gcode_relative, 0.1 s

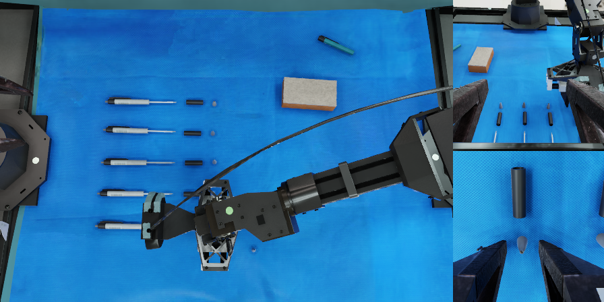R -131 39 12, -1 8 -100, 100 -1 -1, 26. L -5 286 289, -2 -100 -6, -100 1 4, 63. Camera -167 20 769, 24 -1 -97, 0 -100 1

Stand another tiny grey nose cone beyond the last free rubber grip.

T1 G91 G1 X0.2 Y-2.5 Z9.0 A-0.1 B-0.1 C0.0 S27.1
